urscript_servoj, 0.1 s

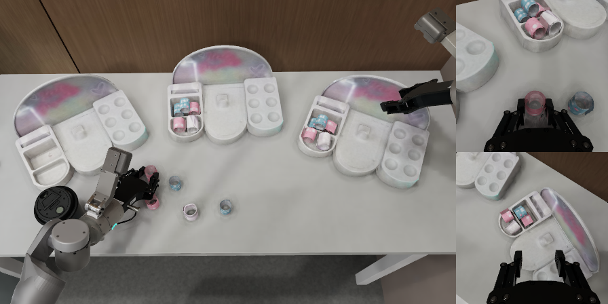R joints 96 66 -87 -79 56 56 42, 547 -348 229, 47 33 -82, 57 -82 -1, 45. L joints 0 38 22 -108 -37 32 3, 490 165 25, 77 -36 -53, -43 -90 0, 28. Camera 122 -23 833, 46 0 -89, -1 -100 -1
servoj([1.6769, 1.1559, -1.5249, -1.3875, 0.9851, 0.9855, 0.7324]) # right
rq_move(95) # right
servoj([0.0051, 0.6647, 0.3777, -1.8856, -0.6437, 0.5565, 0.0457]) # left
rq_move(158) # left

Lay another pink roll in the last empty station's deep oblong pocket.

rq_move(94) # right
servoj([0.0048, 0.6651, 0.3785, -1.8886, -0.6480, 0.5667, 0.0474]) # left
rq_move(200) # left
